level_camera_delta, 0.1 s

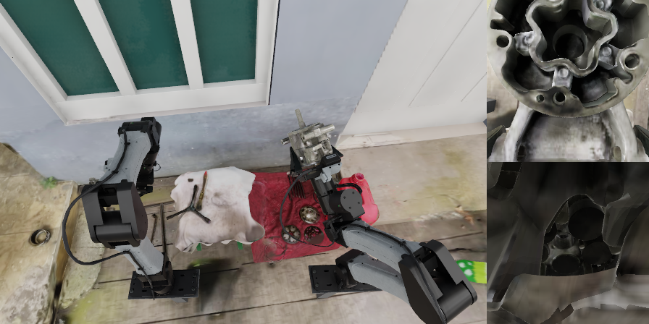R 178 597 453, -33 -39 86, 94 -9 32, 92. L -345 749 420, -44 89 -11, -23 1 97, 84. Camera 900, 0 83 56, 100 1 0

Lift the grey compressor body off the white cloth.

R501471459526493493459 L500500500500500500459
